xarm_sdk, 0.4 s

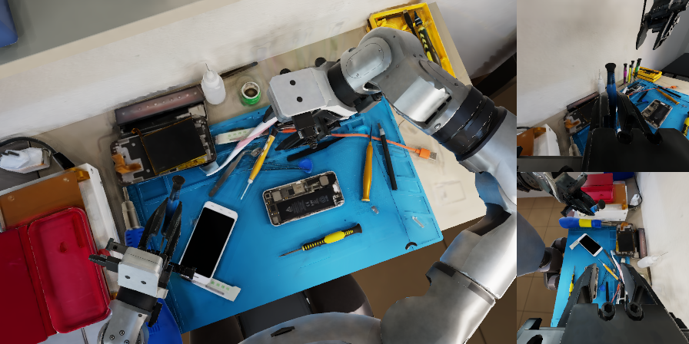R 280 -79 216, -6 70 -71, 100 4 -5, 36. L 238 78 171, 79 -61 -9, -62 -78 -9, 12. Camera 131 -5 867, 16 -6 -99, -32 -95 0
right.set_servo_cartesian([279.9, -78.9, 216.2, -176.3, -44.3, 89.9])
right.set_gripper_position(373)
left.set_servo_cartesian([237.9, 78.2, 170.7, -134.5, -82.9, -83.7])
left.set_gripper_position(121)

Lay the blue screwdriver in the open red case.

right.set_servo_cartesian([296.3, -92.1, 208.1, -176.2, -37.7, 86.0])
right.set_gripper_position(381)
left.set_servo_cartesian([238.6, 108.5, 172.3, -174.0, -79.3, -38.9])
left.set_gripper_position(0)
